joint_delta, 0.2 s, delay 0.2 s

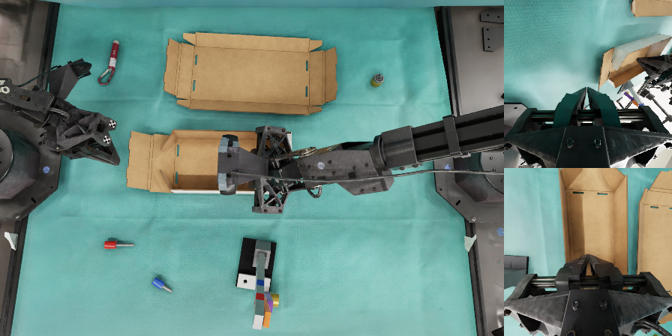R joints 6 20 22 -26 25 27, -3 0 17, 15 43 -89, 99 -4 14, 0. L joints 34 -25 74 -57 36 -7, 17 260 46, -25 -51 -82, 0 -85 53, 0. Camera -130 9 684, 20 -2 -98, 1 -100 2

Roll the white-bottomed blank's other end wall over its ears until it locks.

R500509510500502506500 L477567496409459588500
